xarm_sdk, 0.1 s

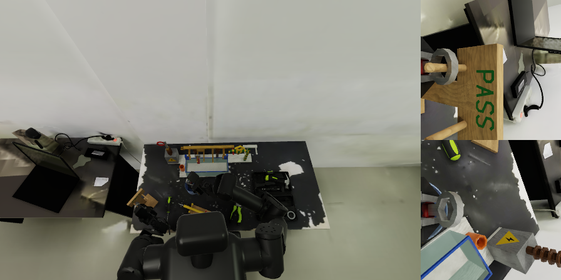R 368 69 141, 40 58 -71, 82 -57 0, 19. L 248 371 112, 54 67 -50, 78 -63 0, 19. Camera 44 -28 1300, 46 -3 -89, -6 -100 0
right.set_servo_cartesian([367.6, 69.2, 140.7, -179.9, -44.8, 54.8])
right.set_gripper_position(152)
left.set_servo_cartesian([248.5, 370.7, 111.6, -179.7, -60.0, 50.7])
left.set_gripper_position(151)

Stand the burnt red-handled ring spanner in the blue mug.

right.set_servo_cartesian([371.0, 71.1, 123.0, -179.9, -43.0, 54.8])
right.set_gripper_position(0)
left.set_servo_cartesian([248.5, 370.6, 111.7, -179.7, -59.9, 50.6])
left.set_gripper_position(0)
